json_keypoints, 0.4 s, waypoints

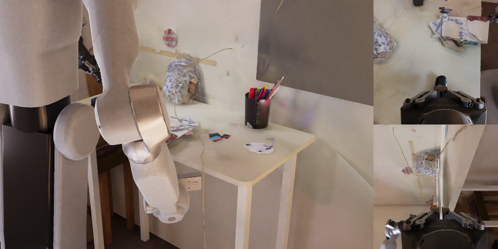R 223 -214 20, 84 54 0, 0 -1 -100, 6. L 451 116 95, -2 -64 -77, -100 4 0, 0. Camera -837 -779 596, 84 38 -39, 41 -91 0
{"right": {"points": [122.0, -278.6, 20.5, 223.0, -213.8, 33.1, 223.0, -214.0, 7.2]}, "left": {"points": [453.8, 193.2, 186.9, 440.9, 116.3, 95.1, 460.9, 115.6, 95.1]}}

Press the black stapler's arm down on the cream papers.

{"right": {"points": [131.3, -255.9, 21.9, 232.0, -190.6, 31.8, 232.1, -190.7, 11.8]}, "left": {"points": [453.8, 190.2, 183.2, 440.8, 113.5, 91.4, 460.7, 112.7, 91.3]}}
